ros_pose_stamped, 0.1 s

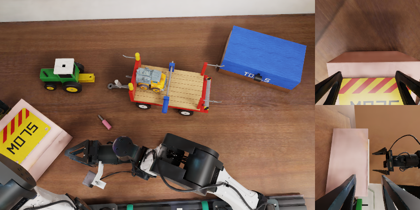R 179 281 105, 2 100 0, 0 0 100, 40. L 279 512 138, 15 17 -97, 79 -61 1, 84. Camera 23 28 898, 36 -2 -93, -4 -100 0
right_pose: {position: {x: 0.1789, y: 0.2812, z: 0.1053}, orientation: {x: 0.008, y: 0.708, z: 0.706, w: 0.005}}
right_gripper: {position: 0.0404}
left_pose: {position: {x: 0.2786, y: 0.5121, z: 0.1379}, orientation: {x: -0.890, y: -0.441, z: -0.105, w: 0.044}}
left_gripper: {position: 0.0843}

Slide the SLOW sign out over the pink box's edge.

right_pose: {position: {x: 0.1788, y: 0.2811, z: 0.1050}, orientation: {x: 0.008, y: 0.708, z: 0.706, w: 0.005}}
right_gripper: {position: 0.0403}
left_pose: {position: {x: 0.2727, y: 0.5104, z: 0.1183}, orientation: {x: -0.893, y: -0.442, z: -0.081, w: 0.038}}
left_gripper: {position: 0.0848}
